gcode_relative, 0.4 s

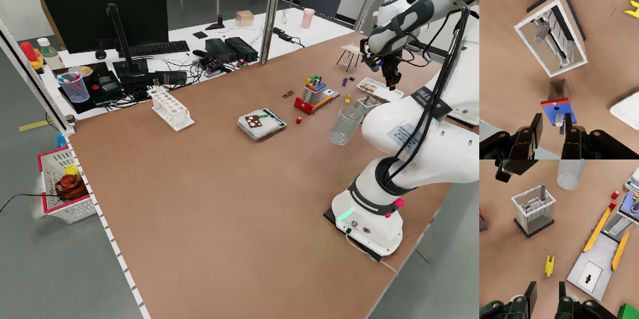R 435 -175 194, -22 54 -81, 81 57 16, 30. L 240 -51 188, -36 -33 -87, 75 -66 -5, 30. Camera 4 1103 672, 47 -47 -75, -64 -76 8

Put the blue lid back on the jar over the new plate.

T1 G91 G1 X13.2 Y-13.7 Z1.4 A2.9 B6.0 C-0.5 S30.6
T2 G91 G1 X-31.5 Y-30.5 Z-13.0 A-3.0 B0.4 C5.8 S30.7
